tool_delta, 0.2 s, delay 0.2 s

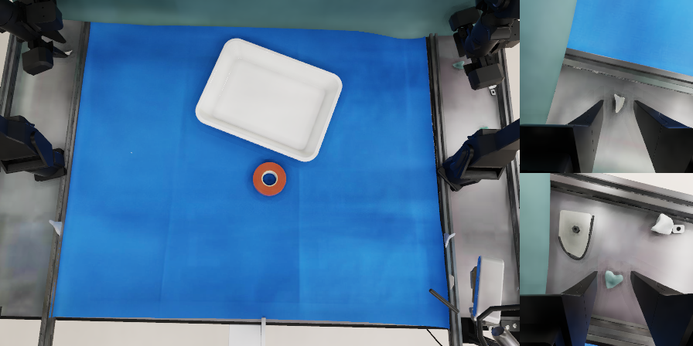R 529 768 435, 28 96 5, 20 0 -98, 39. L -453 763 455, 30 95 6, 21 0 -98, 35. Camera 791, 3 98 19, 100 -3 0

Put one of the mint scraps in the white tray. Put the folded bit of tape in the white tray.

R497501511500500499501 L495500513499500502499
